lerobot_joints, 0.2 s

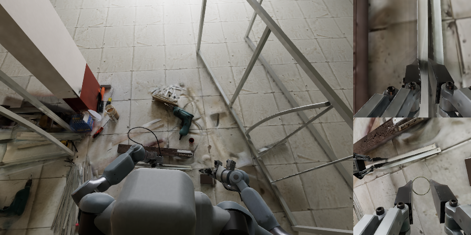R joints -92 38 21 113 100 -41 17, 268 -181 179, 25 56 -79, -18 -78 -61, 23. L joints 51 -59 16 -75 19 12 53, 335 82 14, -1 -45 -89, -100 2 0, 11. Camera 22 -42 1428, 44 3 -90, 5 -100 0
{"right_j1.pos": -92.1, "right_j2.pos": 38.3, "right_j3.pos": 21.0, "right_j4.pos": 112.5, "right_j5.pos": 99.8, "right_j6.pos": -41.4, "right_j7.pos": 17.3, "right_grip.pos": 22, "left_j1.pos": 50.6, "left_j2.pos": -59.3, "left_j3.pos": 15.5, "left_j4.pos": -74.7, "left_j5.pos": 19.4, "left_j6.pos": 11.8, "left_j7.pos": 53.3, "left_grip.pos": 11}

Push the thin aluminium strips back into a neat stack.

{"right_j1.pos": -92.1, "right_j2.pos": 38.3, "right_j3.pos": 21.0, "right_j4.pos": 112.5, "right_j5.pos": 99.8, "right_j6.pos": -41.4, "right_j7.pos": 17.3, "right_grip.pos": 20, "left_j1.pos": 52.0, "left_j2.pos": -58.7, "left_j3.pos": 15.1, "left_j4.pos": -77.3, "left_j5.pos": 19.2, "left_j6.pos": 13.6, "left_j7.pos": 52.9, "left_grip.pos": 0}
